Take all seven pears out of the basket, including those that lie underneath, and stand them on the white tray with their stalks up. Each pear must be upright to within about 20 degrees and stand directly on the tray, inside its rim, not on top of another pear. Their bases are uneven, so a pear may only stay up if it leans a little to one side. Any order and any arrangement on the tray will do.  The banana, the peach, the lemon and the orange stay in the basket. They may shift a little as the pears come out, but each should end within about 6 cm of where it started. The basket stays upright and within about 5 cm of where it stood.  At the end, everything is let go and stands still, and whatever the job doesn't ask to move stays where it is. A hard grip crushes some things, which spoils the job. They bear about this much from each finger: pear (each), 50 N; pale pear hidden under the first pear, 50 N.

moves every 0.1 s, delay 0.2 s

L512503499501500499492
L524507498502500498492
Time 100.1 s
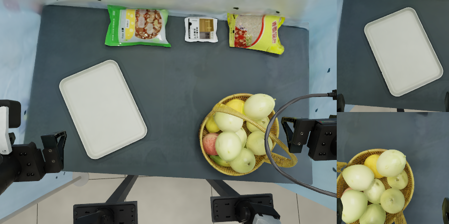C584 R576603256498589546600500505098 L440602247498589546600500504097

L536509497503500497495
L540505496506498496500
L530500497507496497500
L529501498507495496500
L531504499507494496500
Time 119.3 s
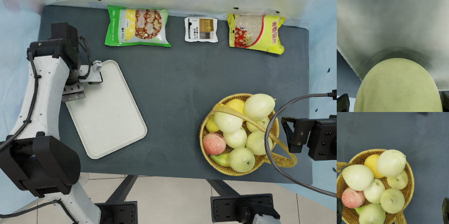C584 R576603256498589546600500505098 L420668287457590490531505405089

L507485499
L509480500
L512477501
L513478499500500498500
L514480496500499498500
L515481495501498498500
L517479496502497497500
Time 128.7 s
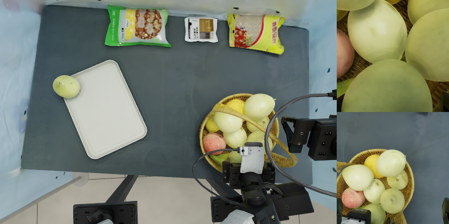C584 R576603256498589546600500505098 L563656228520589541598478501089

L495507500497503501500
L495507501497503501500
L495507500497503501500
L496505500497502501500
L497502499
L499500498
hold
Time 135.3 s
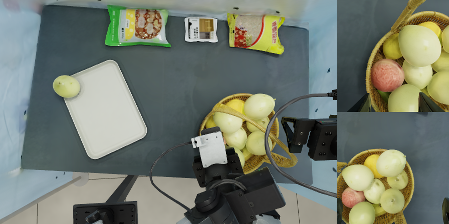C584 R576603256498589546600500505098 L536634238517587546592469525044

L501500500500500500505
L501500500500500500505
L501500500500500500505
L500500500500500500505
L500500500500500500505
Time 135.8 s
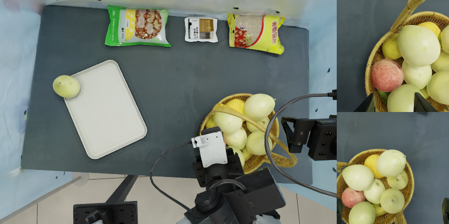C584 R576603256498589546600500505098 L536634238517587546592469525036

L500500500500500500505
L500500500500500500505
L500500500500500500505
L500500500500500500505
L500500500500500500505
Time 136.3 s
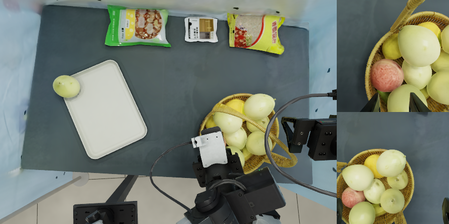C584 R576603256498589546600500505098 L536634238517587546592469525028

L500500500500500500505
L500500500500500500505
L500500500500500500505
L500500500500500500505
L500500500500500500505
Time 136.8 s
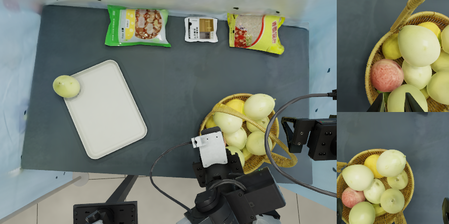C584 R576603256498589546600500505098 L536634238517587546592469525019

L500500500500500500505
L500500500500500500505
L500500500500500500505
L500500500500500500505
L501500500500500500505
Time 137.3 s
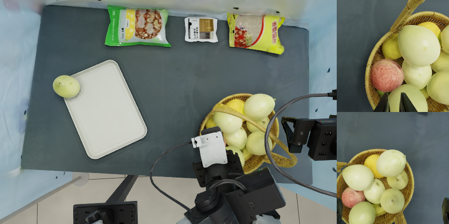C584 R576603256498589546600500505098 L536634238517587546592469525011

L500500500500500500505
L500500500500500500505
L501500500500500500505
L500500500500500500505
L500500500500500500505
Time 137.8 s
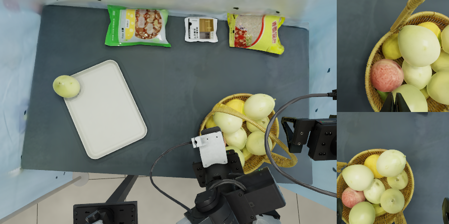C584 R576603256498589546600500505098 L536634238517587546592469525001

L500500500500500500505
hold
L504502496500503502540
L507505492500507504540
L511507487500511506540
L515510483500515508540
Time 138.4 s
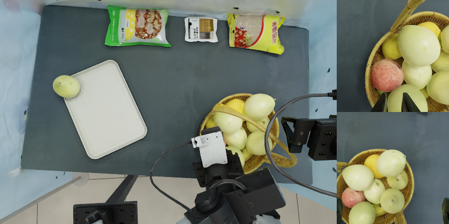C584 R576603256498589546600500505098 L536634238517587546592469524043

L519514479500520511540
L520518477500522513526
L520518477500523514510
L519518478500523515500
L516516480500521514500
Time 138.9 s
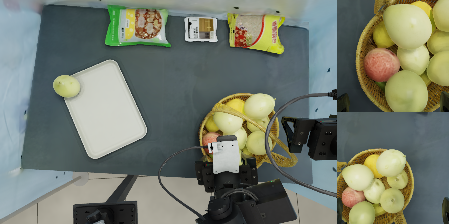C584 R576603256498589546600500505098 L543636231519588543597477505091

L513517482499520514500
L506514486499514512500
L505513487498513511500
L504513487498512511500
L503512488498510509500
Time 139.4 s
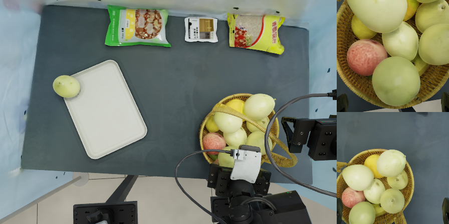C584 R576603256498589546600500505098 L550639227519589541598485486091

L502514488498510509500
L501515489498509509500
L501514490498508508500
L501516492498506507500
L500517493498505507500
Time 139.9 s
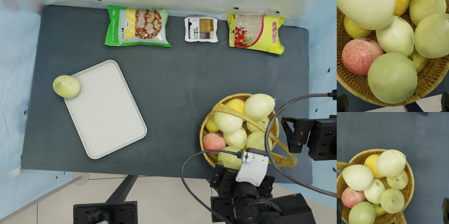C584 R576603256498589546600500505098 L552640226518590540597490479091

L500518494498505506500
L500519494497505507500
L499517494497505506500
L499516494497504505500
L499513494498503505500
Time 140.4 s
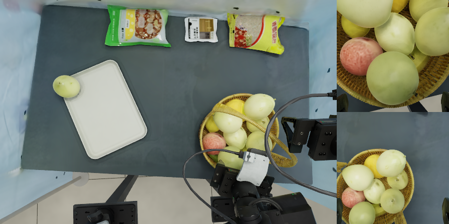C584 R576603256498589546600500505098 L552642225517590540597492476091

L499513494498503505500
L499513494498503504500
L499513495498503505500
L499512495498503504500
L499509495498502503500
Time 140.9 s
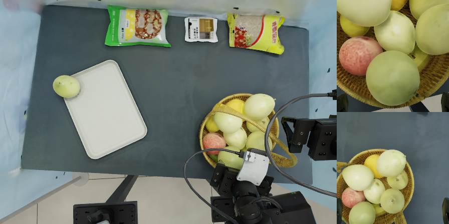C584 R576603256498589546600500505098 L552643225516591539597493475091

L498505496
L498502497
L497502499
L497502499
L497502499
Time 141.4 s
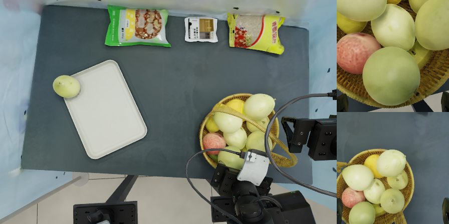C584 R576603256498589546600500505098 L553645224515591537596495474091

L498501500
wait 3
L501502501502497502500
L501505501504493504500
L502509503506489507500
L503508507509485508500
L502508513510485507500
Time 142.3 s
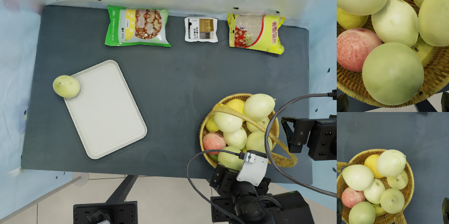C584 R576603256498589546600500505098 L553649223510592537597500475091

L498508515509486505500
L495507516508488504500
L497502514508490502500
L499499514507492501500
L499498514506494500500
